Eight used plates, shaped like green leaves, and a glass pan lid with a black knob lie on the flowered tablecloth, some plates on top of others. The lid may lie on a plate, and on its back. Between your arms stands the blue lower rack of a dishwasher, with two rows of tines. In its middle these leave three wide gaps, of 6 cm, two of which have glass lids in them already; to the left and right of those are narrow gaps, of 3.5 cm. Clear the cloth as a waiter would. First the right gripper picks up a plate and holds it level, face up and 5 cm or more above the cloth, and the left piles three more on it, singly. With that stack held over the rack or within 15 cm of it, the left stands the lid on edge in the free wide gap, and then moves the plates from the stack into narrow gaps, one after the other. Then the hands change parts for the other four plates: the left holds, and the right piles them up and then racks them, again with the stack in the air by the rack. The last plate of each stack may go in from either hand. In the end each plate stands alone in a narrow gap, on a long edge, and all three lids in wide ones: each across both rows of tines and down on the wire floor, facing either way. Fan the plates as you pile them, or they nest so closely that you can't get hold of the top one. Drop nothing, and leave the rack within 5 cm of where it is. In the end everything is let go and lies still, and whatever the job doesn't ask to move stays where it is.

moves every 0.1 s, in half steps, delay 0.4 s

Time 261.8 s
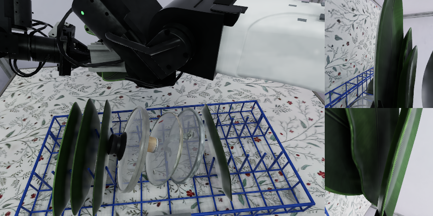C547 R498558346501545589500411545002 L460574368585539535541409504002

R500492498
R500494498
R500494500
R500494500
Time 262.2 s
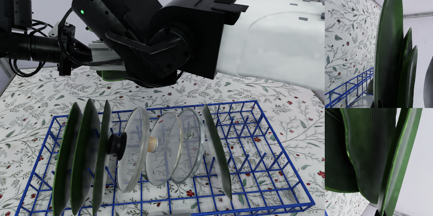C547 R498558346502544590500410544002 L460574368585539535541409504002

R500494500
R500494500
R500494500
R500494500
R500494498
R502494498500500496498
R506492496501502492498
R504498496501502488498
R502506498501504482498
R500522498501504484498
R498534498501502486498
R498552498499502486498
R500560498499502486498
R500564498495500482498
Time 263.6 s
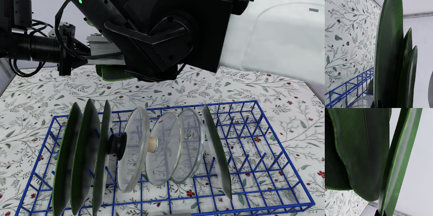C547 R499554346502543590501410543002 L460574368585539535541409504002

R496562500495500482498
R496544500497500484498
R496540500497500486498
R496540500497500484540
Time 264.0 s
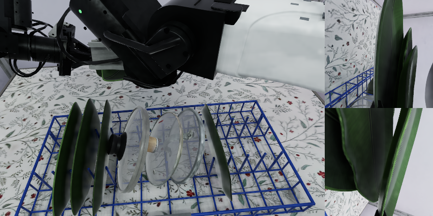C547 R499558346503543590499410543002 L460574368585539535541409504002

R496538500497500484540
R496538498497500484531
R496540498495500484500
R496538498495498484500
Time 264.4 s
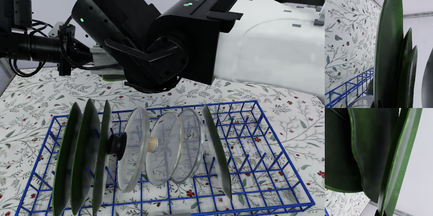C547 R499559346504544590499410544006 L460574368585539535541409504002

R496538498495498484500
R499540484493500483500
R504542468493502481500
R498538446493500483500
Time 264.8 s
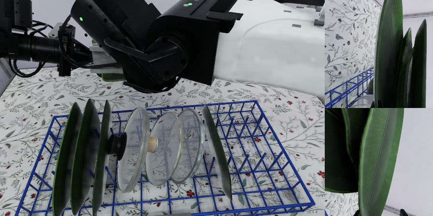C547 R499558346504543590499410543041 L460575367585540535541409505002

R493534425493500483500
R502516422493492491500
R513496425492486497500
R535480434494484502495
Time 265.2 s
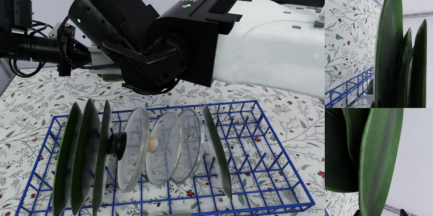C547 R498558345504542591500409542041 L459575367585540535541409505002

R536470442495482508495
R522500470494484502500
R503536490490486493500
R489566509489490483500
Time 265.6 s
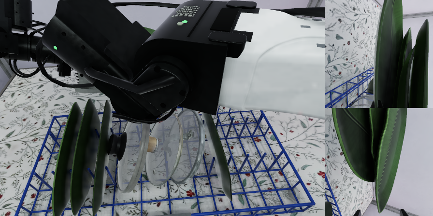C547 R496557334500542591500409542040 L459575367585540535541409505002

R487586515486492475500
R491588515486492473500
R495588520486494473500
R494592524486494473500
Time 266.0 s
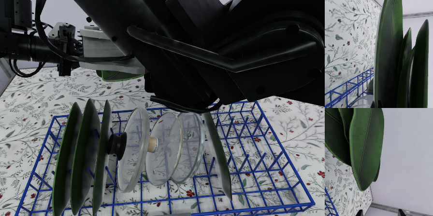C547 R502545329492538592511408538036 L460575367585540535541409504002

R494592522484494471500
R493592516484494471500
R491592511484492471500
R489590507484492473500
